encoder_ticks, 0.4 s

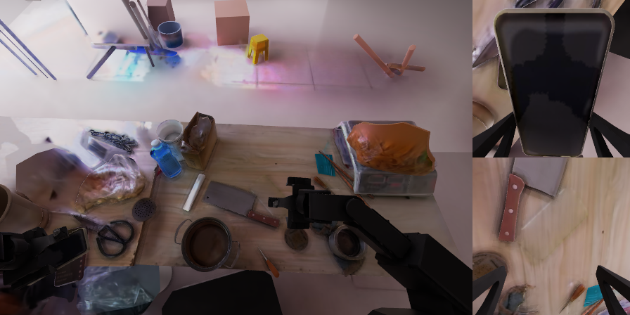R joints -58 75 49 -113 -71 39 78, 480 -331 130, 37 10 -92, 90 -28 33, 99. L joints 117 -66 -121 96 92 -46 -82, 490 373 141, -1 4 -100, -95 -31 0, 77. Torso joints 140. Base. Camera 354 -121 745, 46 -12 -88, -24 -97 1
1394,2898,2610,759,1244,2495,2931,99,3378,1293,670,3137,3098,1530,1117,77,140,0,0,2048

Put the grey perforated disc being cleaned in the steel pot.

1394,2909,2623,758,1219,2496,2957,99,3379,1264,669,3140,3087,1578,1117,60,140,1,0,2047
